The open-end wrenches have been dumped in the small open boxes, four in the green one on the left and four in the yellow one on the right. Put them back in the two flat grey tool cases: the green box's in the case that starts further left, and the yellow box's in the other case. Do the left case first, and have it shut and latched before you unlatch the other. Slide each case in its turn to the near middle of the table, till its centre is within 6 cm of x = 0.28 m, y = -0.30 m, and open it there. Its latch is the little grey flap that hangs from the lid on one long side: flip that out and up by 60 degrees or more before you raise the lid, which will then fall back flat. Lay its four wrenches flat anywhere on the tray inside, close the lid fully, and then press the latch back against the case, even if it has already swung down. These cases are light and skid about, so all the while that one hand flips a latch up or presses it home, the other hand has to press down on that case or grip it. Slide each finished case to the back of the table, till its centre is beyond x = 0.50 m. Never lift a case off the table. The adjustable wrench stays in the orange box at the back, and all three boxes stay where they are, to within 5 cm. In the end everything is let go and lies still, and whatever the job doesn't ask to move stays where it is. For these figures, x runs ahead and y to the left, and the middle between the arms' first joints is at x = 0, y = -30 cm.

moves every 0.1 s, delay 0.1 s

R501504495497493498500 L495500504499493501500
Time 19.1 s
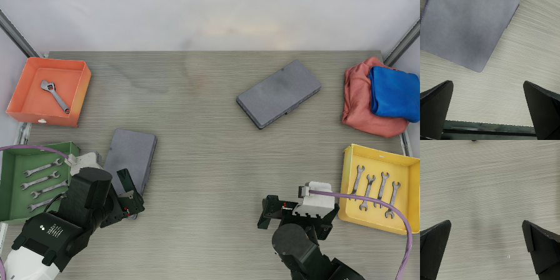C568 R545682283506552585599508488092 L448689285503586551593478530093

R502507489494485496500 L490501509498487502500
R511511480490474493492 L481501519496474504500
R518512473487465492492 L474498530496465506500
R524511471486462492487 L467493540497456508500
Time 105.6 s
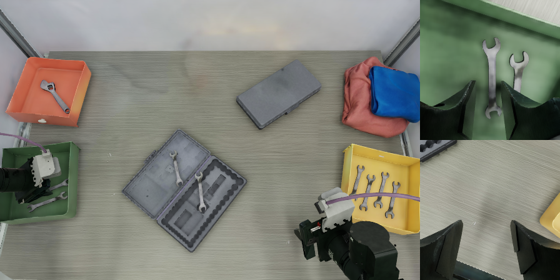C568 R558687272473568568593501536061 L391715301550584519538499407032

L502503499
L501503499
L501503499
L501503498
L501503498
L501503498
L502503498
L502503498
L501503498498500499476
L502503498498500499476
L501503497498500500483
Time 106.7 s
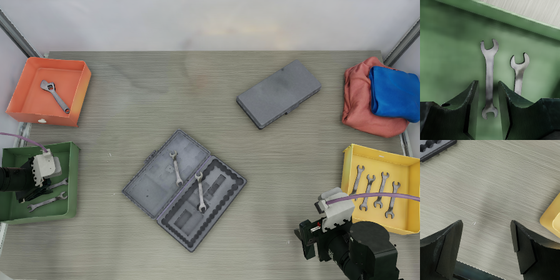C568 R558687272473568568593501536061 L391715302550584520537499407021

L500503498498500500488
L500503498499500500488
L500503498499500500488
L501498496
L502493495500500501490
L503474493
L504456491501500502490
L504433495502498502490
L501411501504495503490
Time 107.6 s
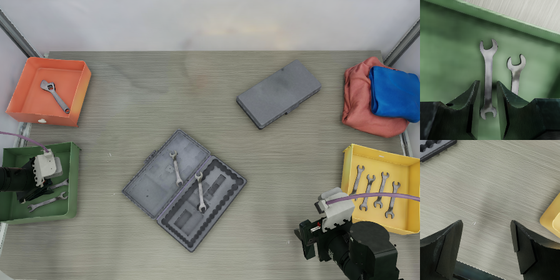C568 R558687272473568568593501536061 L393713300551584517536496407021

L508416511506479503490
L520434512506465502490
L538460505503455498490
L544475507503450496490
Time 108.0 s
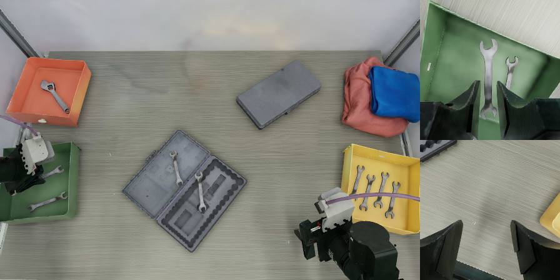C568 R558687272473568568593501536061 L399695303544585529554501416021

L541482511504447496490
L536482516506445497490
L533481518507443498490
L532480520509442499490
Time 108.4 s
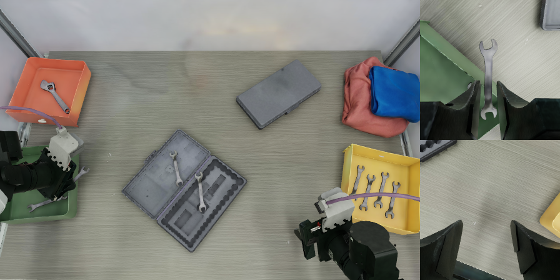C568 R558687272473568568593501536061 L417696301531586540583495444021

L533481520510442499490
L533482520511441498490
L533484520512442498490
L534485521513442498490
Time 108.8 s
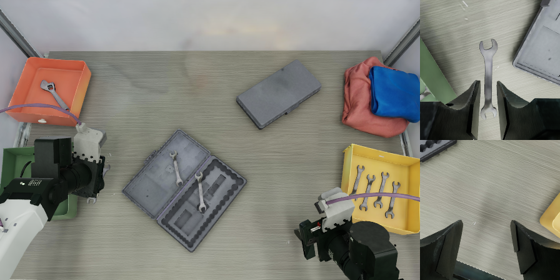C568 R558687272473568568593501536061 L434698301510588547599497484021

L536488521513451498490
L539493521511460497490
L541492526512471498490
L545488530514480498490
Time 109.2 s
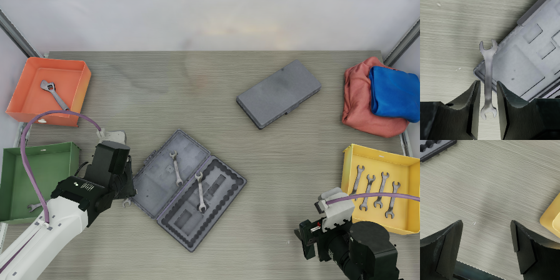C568 R558687272473568568593501536061 L450703301494588547599499515021

L546489529514486498490
L547492527513490498490
L536490526512491498490
L527486526512492498490
